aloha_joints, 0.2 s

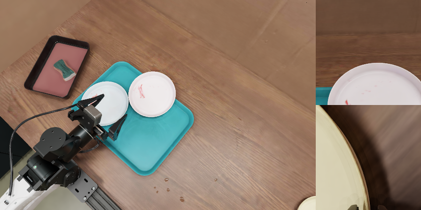R joints -48 119 75 -28 -21 9, 340 -538 24, 46 2 -89, -70 -60 -37, 12. L joints 0 1 2 -6 0 2, 243 249 181, 100 0 -10, -1 -100 -4, 94. Camera 167 7 761, 27 23 -93, 65 -76 0
[0.001, 0.017, 0.027, -0.106, 0.006, 0.037, 1.00, -0.835, 2.076, 1.315, -0.493, -0.360, 0.149, 0.13]

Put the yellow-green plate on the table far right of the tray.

[0.001, 0.017, 0.027, -0.106, 0.006, 0.037, 1.00, -0.835, 2.076, 1.315, -0.493, -0.360, 0.148, 0.32]
